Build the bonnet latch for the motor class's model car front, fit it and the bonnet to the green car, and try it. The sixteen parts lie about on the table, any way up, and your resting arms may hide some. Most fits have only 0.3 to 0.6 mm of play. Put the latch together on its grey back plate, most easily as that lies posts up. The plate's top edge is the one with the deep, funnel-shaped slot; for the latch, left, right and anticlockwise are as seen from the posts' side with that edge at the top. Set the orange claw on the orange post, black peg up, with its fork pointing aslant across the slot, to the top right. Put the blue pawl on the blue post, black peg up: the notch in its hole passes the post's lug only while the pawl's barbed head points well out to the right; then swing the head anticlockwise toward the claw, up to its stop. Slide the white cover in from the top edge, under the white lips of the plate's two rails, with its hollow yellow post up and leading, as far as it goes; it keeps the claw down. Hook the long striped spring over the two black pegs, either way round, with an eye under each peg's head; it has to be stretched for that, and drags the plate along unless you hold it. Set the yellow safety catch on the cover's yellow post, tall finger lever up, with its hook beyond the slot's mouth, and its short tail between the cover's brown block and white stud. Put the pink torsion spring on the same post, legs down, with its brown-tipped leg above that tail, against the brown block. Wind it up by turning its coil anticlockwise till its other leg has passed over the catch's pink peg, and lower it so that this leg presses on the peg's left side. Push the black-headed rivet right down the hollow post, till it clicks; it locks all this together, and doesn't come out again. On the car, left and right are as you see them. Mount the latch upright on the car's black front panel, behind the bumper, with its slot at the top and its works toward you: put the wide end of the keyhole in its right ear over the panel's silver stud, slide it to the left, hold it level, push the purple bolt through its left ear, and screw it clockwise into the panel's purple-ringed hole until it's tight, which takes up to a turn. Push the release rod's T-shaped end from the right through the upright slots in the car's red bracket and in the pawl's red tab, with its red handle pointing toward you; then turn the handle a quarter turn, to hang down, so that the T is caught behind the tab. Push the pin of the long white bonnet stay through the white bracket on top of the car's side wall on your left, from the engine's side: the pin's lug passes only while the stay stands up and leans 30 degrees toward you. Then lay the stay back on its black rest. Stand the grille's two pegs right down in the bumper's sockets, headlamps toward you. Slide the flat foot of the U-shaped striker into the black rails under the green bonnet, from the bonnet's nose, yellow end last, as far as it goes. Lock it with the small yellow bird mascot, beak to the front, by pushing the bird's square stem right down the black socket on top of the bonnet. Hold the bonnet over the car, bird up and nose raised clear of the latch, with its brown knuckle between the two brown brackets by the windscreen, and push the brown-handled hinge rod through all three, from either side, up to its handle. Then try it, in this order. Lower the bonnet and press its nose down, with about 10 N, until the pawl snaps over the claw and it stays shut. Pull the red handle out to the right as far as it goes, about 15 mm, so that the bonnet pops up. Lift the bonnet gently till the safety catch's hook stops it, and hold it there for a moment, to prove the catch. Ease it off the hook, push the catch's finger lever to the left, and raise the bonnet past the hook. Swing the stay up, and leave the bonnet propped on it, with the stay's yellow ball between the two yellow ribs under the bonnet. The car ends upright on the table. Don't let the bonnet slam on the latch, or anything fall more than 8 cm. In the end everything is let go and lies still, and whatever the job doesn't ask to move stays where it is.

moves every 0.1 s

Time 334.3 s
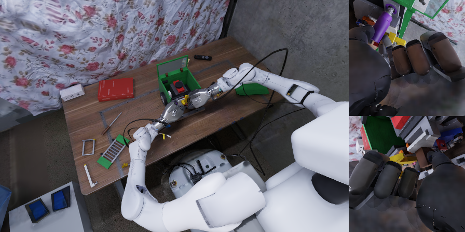C559 R525714402467569564589502545015e646658371 L504712388507560580553430548016e469665258

L491495501501497501490
L492496499501498501490
L493497500
L494498501
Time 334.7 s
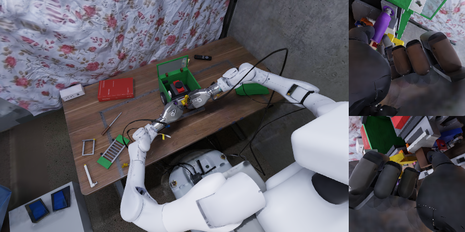C559 R525714402466569564589502545015e646658371 L503712388505559580553430548016e469665257

L496499500
L496499500
L496499500
L496499500
L496499500
L497499500
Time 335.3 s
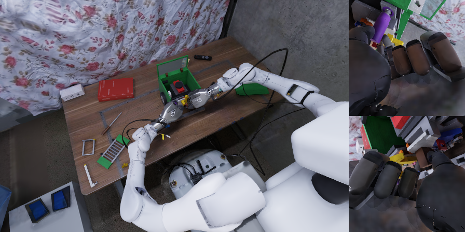C559 R525714402466569564589502545015e646658371 L502711388505559580553430548015e469664257

L498500501
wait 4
L498500502
L498500503
L498500504
L497500505
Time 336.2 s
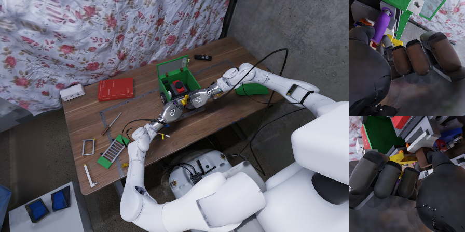C559 R525714402466569564589502545015e646658371 L502711388506559580553430548015e468664258

L497500504
L497500504
L497500504
L497500504
L497500503
L497500503
L497500503
L497500503
L497500503
L497500503
L497500503
L497500503
L497500504
L497499504497498509490
L497499504494498517490
